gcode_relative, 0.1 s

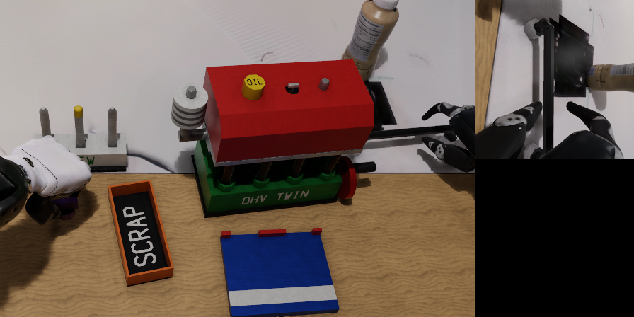R 612 -256 63, 60 44 -67, 70 12 71, 26, tips -1 92 171, -1 139 178, -14 100 120, -32 100 119, -50 103 119. L 461 304 37, 1 -1 -100, 84 -54 2, 22, tips -1 100 164, -4 141 174, 7 102 116, 26 106 115, 44 111 111. Camera 6 217 759, 60 -17 -78, -7 -98 16

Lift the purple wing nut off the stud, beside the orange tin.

T1 G91 G1 X0.0 Y0.0 Z0.0 A0.0 B0.0 C0.0 S31.7
T2 G91 G1 X0.9 Y0.3 Z-1.9 A0.0 B-0.2 C0.1 S0.0
